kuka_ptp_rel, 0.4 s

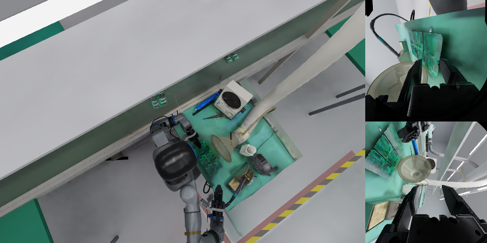R joints 83 -80 -36 -17 -59 -34 -69, 123 -208 192, 62 77 -12, 2 14 99, 47. L joints -7 32 -7 -8 55 -73 -41, 164 17 33, 4 -84 -55, -4 55 -84, 35. Camera 43 7 1073, 11 18 -98, 85 -52 0

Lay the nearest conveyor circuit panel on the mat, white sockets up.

R: GRIP(47.5)
L: PTP_REL {A1 1.42, A2 8.22, A3 3.89, A4 1.68, A5 -3.02, A6 -4.15, A7 5.67}
L: GRIP(35.9)
